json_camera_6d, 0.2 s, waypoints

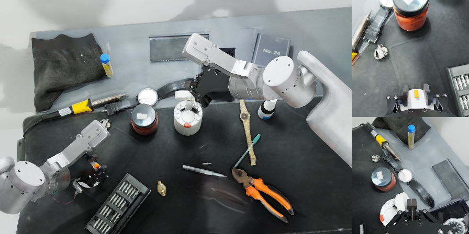R 31 -67 990, -65 -3 76, 36 -89 27, 0. L -182 108 1059, 39 -8 92, 68 69 -23, 27. Camera 1066, 0 -31 -95
{"right": {"position": [0.031, -0.067, 0.990], "rotation": [-0.665, -0.450, -0.596, 0.360, -0.892, 0.272], "gripper": 0.000}, "left": {"position": [-0.182, 0.108, 1.059], "rotation": [0.618, -0.716, -0.326, 0.684, 0.694, -0.227], "gripper": 0.027}}

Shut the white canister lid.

{"right": {"position": [0.030, -0.031, 0.991], "rotation": [-0.665, -0.453, -0.593, 0.359, -0.891, 0.278], "gripper": 0.000}, "left": {"position": [-0.182, 0.108, 1.059], "rotation": [0.618, -0.716, -0.326, 0.684, 0.694, -0.227], "gripper": 0.026}}
